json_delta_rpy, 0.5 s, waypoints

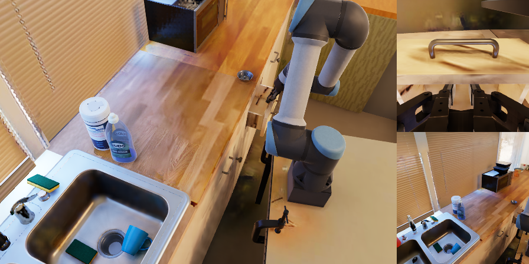R 170 -505 154, 33 -8 -94, 23 97 0, 21. Camera 303 741 1268, 13 -64 -75, -98 -19 0

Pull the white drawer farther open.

{"arm": {"position": {"x": -31.4, "y": 4.1, "z": 0.0}, "rotation": {"roll": -0.1, "pitch": -0.1, "yaw": -0.1}}}
